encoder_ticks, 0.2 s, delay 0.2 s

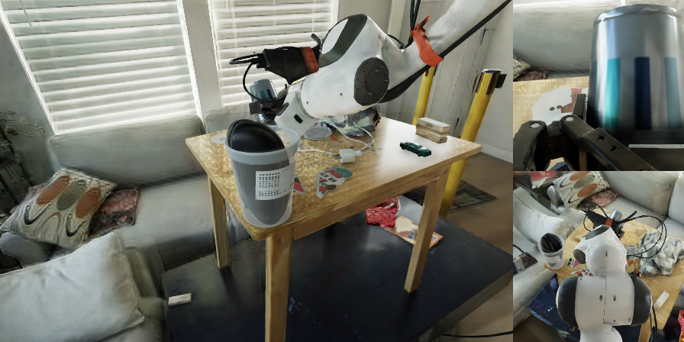R joints 1 8 15 -121 -127 149 -35, 701 140 91, 93 -16 -32, -20 -97 -11, 80. Camera 163 590 284, 70 -53 -48, -63 -78 -7
2055,2143,2216,670,599,3747,1651,80

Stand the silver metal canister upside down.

2065,2171,2216,668,524,3678,1660,60
